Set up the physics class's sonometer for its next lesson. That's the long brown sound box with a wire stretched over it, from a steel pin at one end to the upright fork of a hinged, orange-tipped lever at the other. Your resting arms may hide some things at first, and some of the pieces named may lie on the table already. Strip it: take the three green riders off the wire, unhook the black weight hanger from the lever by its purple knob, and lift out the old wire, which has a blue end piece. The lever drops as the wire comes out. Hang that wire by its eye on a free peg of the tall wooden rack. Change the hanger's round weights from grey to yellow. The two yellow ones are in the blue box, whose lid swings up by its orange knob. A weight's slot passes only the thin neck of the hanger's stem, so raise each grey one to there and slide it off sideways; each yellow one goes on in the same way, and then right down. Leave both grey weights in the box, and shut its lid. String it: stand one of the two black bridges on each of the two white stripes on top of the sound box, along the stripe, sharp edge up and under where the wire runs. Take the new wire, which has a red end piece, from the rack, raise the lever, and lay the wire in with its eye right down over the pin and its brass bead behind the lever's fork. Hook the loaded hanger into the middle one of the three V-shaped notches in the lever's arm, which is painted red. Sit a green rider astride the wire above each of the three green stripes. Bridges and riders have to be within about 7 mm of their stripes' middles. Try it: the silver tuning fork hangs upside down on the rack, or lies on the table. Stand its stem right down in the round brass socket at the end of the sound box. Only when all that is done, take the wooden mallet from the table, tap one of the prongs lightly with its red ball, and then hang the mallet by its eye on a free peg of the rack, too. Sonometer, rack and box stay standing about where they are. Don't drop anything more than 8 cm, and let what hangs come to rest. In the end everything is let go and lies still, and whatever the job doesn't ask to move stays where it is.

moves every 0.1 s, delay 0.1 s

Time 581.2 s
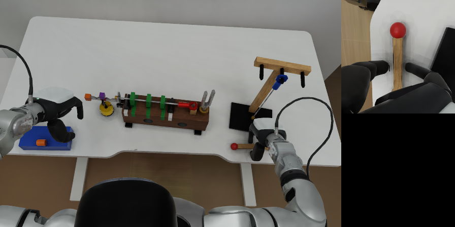C564 R584718325495599490496510599026e578645262 L446685327520598494526501597046e422622261

R497503499499500501495
R497503499499500501495
R497503499499500501479
R498502499500501501481
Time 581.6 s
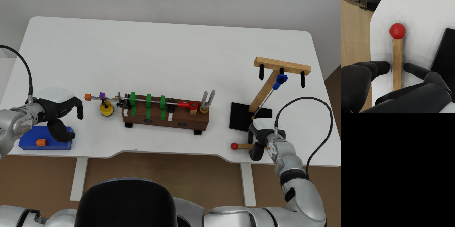C564 R584718325495599490496510599014e578645262 L446685327520598494526501597046e422622261

R499502499500500500490
R499501500500500500490
R499501499500500500490
hold
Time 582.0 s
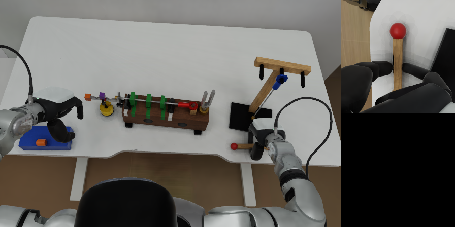C564 R584718325495599490496510599014e578645262 L446685327520598494526501597046e422622261

hold
hold
hold
R500490499
R499480500
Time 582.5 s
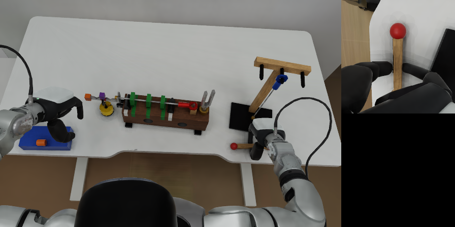C564 R584718325495599490496510599014e578644261 L446685327520598494526501597046e422622261

R496470501503499498490
R498463506508498495490
R496460507510497494490
R493460510511496494490
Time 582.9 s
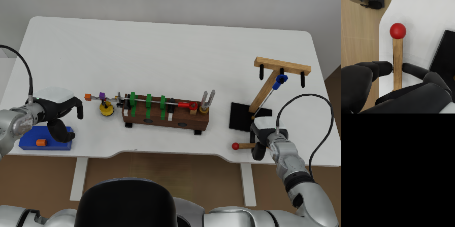C564 R583709323499600493494507600014e580638257 L446685327520598494526501597046e422622261

R485450513514495492490
R481437517518493489490
R475431521521492487490
R469433523522491488490
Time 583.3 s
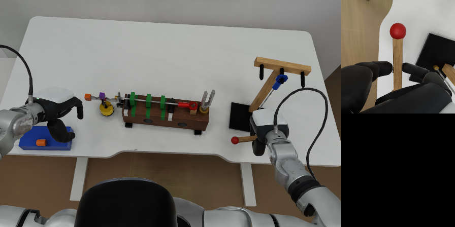C564 R577693325510599508487493599014e581628254 L446685327520598494526501597046e422622261

R470438524522492488490
R472441525522491487490
R474449524522491486490
R477455523521491485490e501513510
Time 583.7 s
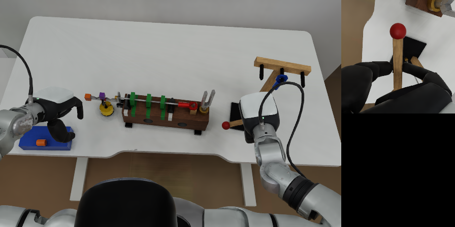C564 R566674332519593533474472593014e581624254 L446685327520598494526501597046e422622261

R481468519520492485490
R485476517519493484491
R491485511514495488491
R497490506508497493491
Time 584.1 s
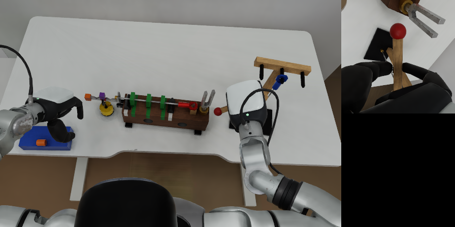C564 R559667337526582551464460584014e581629257 L446685327520598494526501597046e422622261

R502493502504499497491
R501492503503500498491
R500491503503500498491
R500491504503500498491
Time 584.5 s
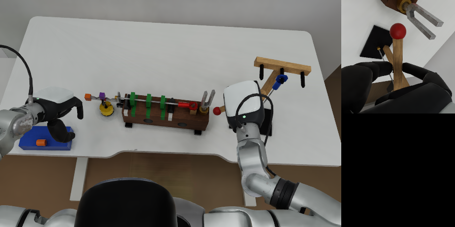C564 R559667338528580553462459583014e581631258 L446685327520598494526501597047e422622261

R500494502503499499491
R499496502
R500497502
R500498501
